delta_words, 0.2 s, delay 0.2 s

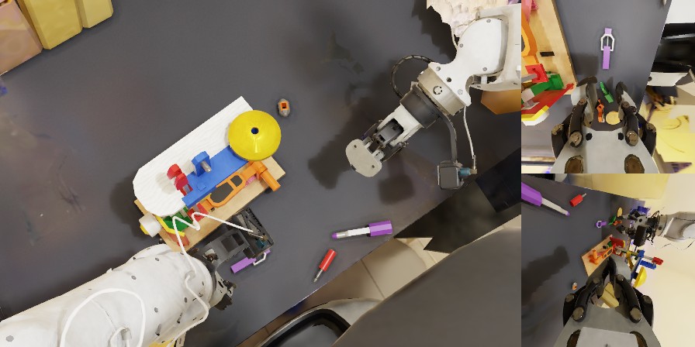R 147 832 241, -67 50 -55, -38 -87 -32, 0. L -64 933 84, 22 96 17, 59 1 -81, 30. Camera 1001, 0 96 27, 100 0 0

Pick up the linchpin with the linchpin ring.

R near 1 tipaway 0 L right 9 down 6 away 10 tipnear 1 cw 4 tipleft 1 open 1
